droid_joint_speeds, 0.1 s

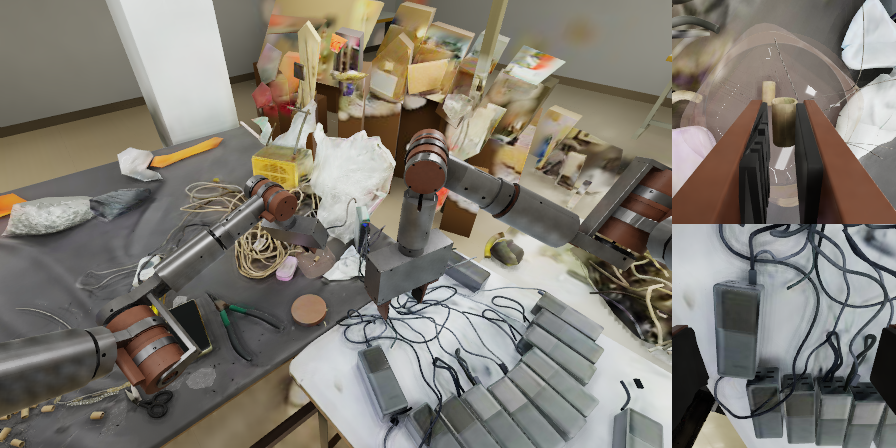R joints -19 77 32 -85 67 113 48, 520 -125 178, 0 0 -100, 44 -90 0, 72. L joints -137 -103 120 -57 -14 77 -22, 776 64 80, 33 -30 -90, -42 -89 14, 10. Torso joints 503. Base. Camera 152 0 691, 76 -1 -65, -2 -100 -1

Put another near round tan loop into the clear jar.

[0.00, 0.00, 0.00, 0.00, 0.00, 0.00, 0.00, 0.00, -0.03, -0.03, 0.01, 0.25, 0.00, -0.20, 0.00, 1.00, 0.000, 0.000, 0.000, 0.00]
